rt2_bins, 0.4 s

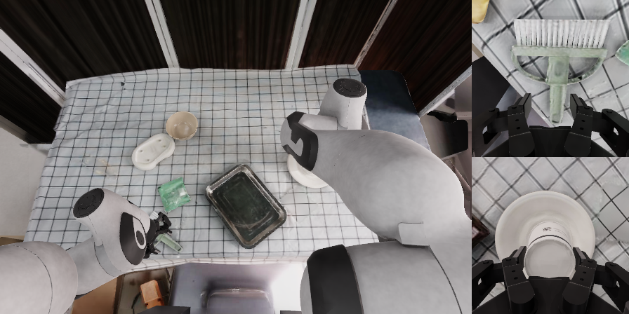R 559 -264 86, -6 -4 -100, -74 68 1, 59. L 288 222 38, -13 -20 -97, 87 -50 -2, 50. Camera 214 -24 861, 40 3 -92, 3 -100 -2

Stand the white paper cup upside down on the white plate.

0 128 128 126 128 128 128 70 128 128 126 129 128 128 117
